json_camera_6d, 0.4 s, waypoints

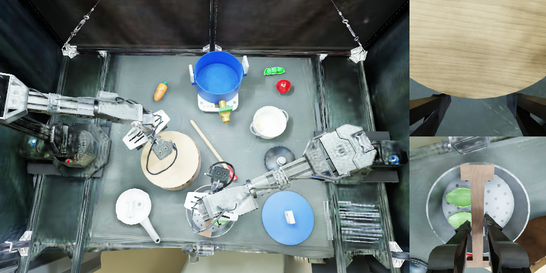R 20 234 805, 3 29 96, -96 -24 11, 16. L -183 -1 880, -1 28 96, -76 62 -19, 62. Camera 924, 0 -29 -96
{"right": {"position": [0.020, 0.234, 0.805], "rotation": [-0.264, 0.924, -0.275, -0.964, -0.244, 0.106], "gripper": 0.016}, "left": {"position": [-0.183, -0.001, 0.880], "rotation": [0.646, 0.734, -0.211, -0.764, 0.617, -0.189], "gripper": 0.062}}

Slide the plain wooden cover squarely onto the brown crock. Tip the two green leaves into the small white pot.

{"right": {"position": [0.074, 0.128, 0.756], "rotation": [-0.103, 0.919, -0.381, -0.993, -0.116, -0.012], "gripper": 0.000}, "left": {"position": [-0.205, -0.041, 0.838], "rotation": [0.650, 0.729, -0.217, -0.760, 0.624, -0.181], "gripper": 0.063}}
